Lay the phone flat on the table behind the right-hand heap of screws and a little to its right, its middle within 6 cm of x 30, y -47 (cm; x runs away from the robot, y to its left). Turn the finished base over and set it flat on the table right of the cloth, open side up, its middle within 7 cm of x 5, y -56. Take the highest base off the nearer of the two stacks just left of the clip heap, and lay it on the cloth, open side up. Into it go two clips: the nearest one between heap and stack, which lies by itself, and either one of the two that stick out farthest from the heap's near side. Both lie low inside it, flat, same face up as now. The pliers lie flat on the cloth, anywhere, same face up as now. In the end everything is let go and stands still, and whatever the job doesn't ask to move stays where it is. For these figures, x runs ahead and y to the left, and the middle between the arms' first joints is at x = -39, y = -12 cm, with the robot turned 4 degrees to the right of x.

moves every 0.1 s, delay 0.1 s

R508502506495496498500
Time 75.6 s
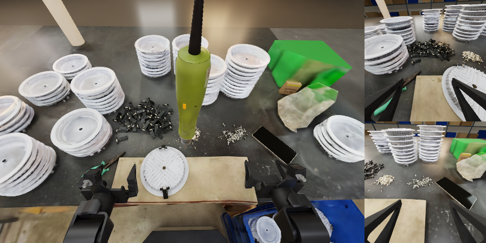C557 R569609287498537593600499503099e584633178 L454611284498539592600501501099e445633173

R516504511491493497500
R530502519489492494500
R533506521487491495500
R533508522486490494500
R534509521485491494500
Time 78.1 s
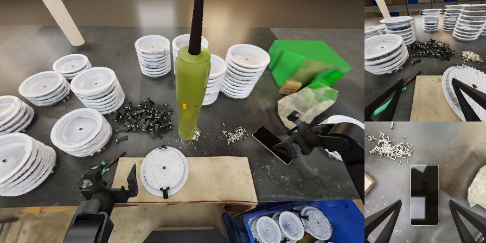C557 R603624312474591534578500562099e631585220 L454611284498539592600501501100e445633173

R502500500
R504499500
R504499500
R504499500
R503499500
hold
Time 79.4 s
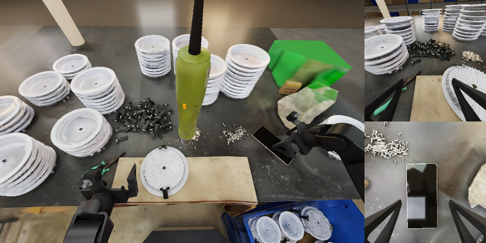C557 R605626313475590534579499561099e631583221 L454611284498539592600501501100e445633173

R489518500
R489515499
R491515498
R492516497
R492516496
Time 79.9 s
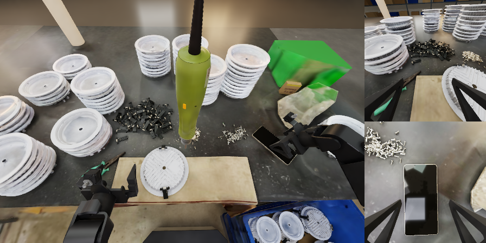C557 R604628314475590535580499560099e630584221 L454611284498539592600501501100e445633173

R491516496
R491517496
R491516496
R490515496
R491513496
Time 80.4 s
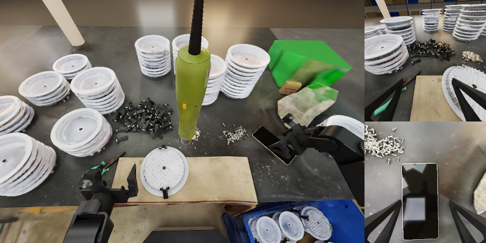C557 R604630314475590535580499560099e629585222 L454611284498539592600501501100e445633173

R491512496
R491511497
R491511497
R493509497499499500460
R497504498500499500460
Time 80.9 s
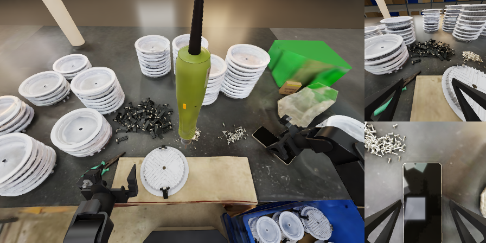C557 R603633314474591534579500561092e629585222 L454611284498539592600501501100e445633173

R499501499500499499460
R500500500500500499460
R500500500500500500460
R499499500501499500460
hold
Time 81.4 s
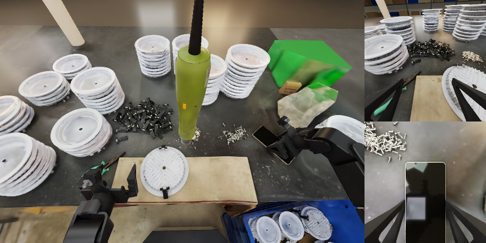C557 R602634314474591533579500561080e628586222 L454611284498539592600501501100e445633173

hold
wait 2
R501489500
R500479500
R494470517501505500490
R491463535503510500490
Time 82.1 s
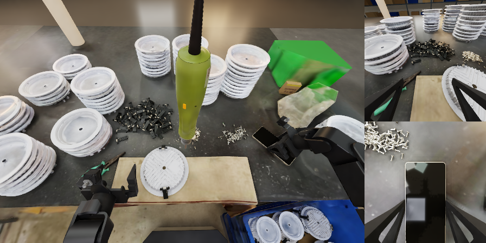C557 R602633313476592531580500560080e628586223 L454611284498539592600501501100e445633173

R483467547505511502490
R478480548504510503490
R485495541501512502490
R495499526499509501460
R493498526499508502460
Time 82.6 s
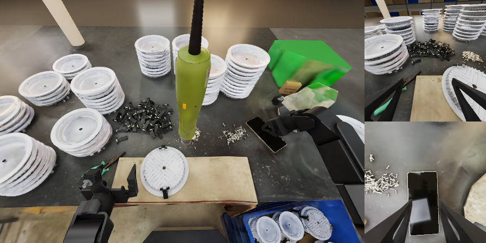C557 R596625330483591538590498544045e619583235 L454611284498539592600501501100e445633173

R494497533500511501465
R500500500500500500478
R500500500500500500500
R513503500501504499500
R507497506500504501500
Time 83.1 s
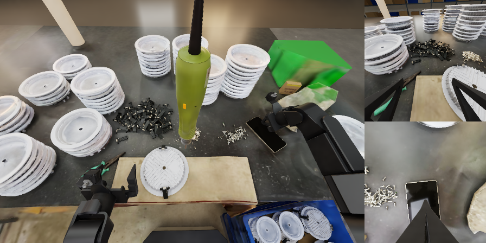C557 R595628335487591538592497538000e614582239 L454611284498539592600501501100e445633173

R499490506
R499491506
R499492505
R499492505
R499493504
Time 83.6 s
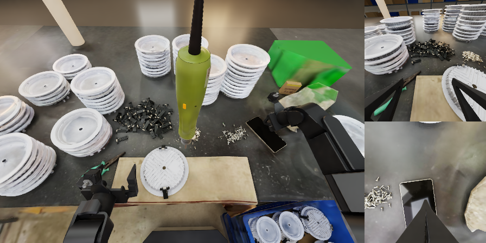C557 R597627336488591539593497536000e614581240 L454611284498539592600501501100e445633173

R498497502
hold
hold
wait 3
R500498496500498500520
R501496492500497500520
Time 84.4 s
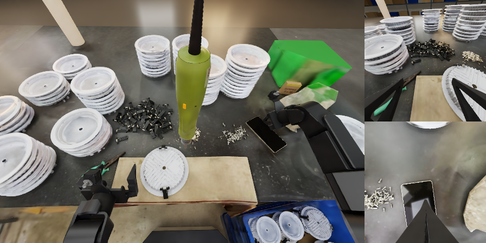C557 R596626336487591539593498537002e614581240 L454611284498539592600501501100e445633173

R503495489501496500537
R505494487502495500523
R510497484501496500533
R508497484501497500522
R506497490501498499513
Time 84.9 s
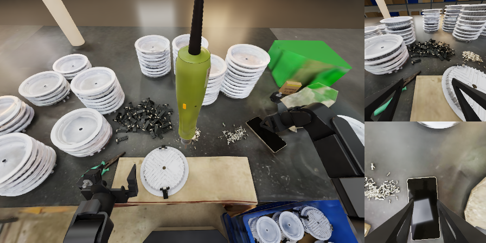C557 R595624332482591538591500542054e617582237 L454611284498539592600501501100e445633173

R503497491501497499523
R503497490501497499521
R506497489501497499512
R507498488501497500520
R507498489501498500520
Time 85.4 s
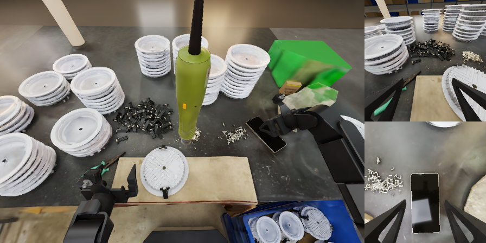C557 R596622329480590538589501546084e620583234 L454611284498539592600501501100e445633173

R506498489501498499512e513496490
R505499492e510495493
R507500494500498496500
R503499497
R502500497
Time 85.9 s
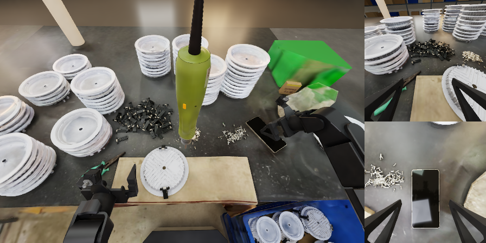C557 R597622327478590538588501548099e622582232 L454611284498539592600501501100e445633173

R502500497
R502500497
R503499498
R503500498
R502501498
hold
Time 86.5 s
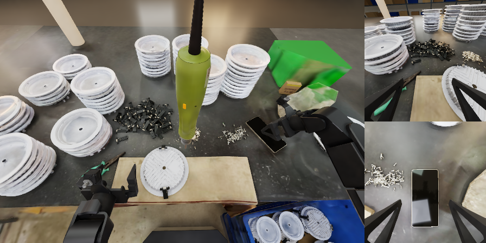C557 R597621327478590538587500549099e623581231 L454611284498539592600501501100e445633173

R500503499
R501503499
hold
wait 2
R501505499
R501508498
